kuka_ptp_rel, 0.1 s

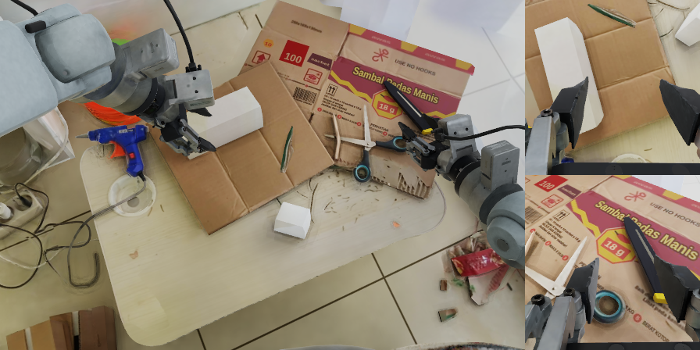R joints -58 31 -5 103 60 -8 16, 525 -275 57, 82 21 -53, 22 -97 -6, 45. L joints 124 60 -65 -88 -75 10 38, 506 81 163, 2 -45 -89, -100 -4 0, 58. Camera 131 47 982, 34 -4 -94, -13 -99 0

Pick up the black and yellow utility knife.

R: PTP_REL {A1 0.32, A2 -0.12, A3 -0.15, A4 -1.58, A5 -0.71, A6 0.45, A7 -1.84}
R: GRIP(46.3)
L: GRIP(59.5)
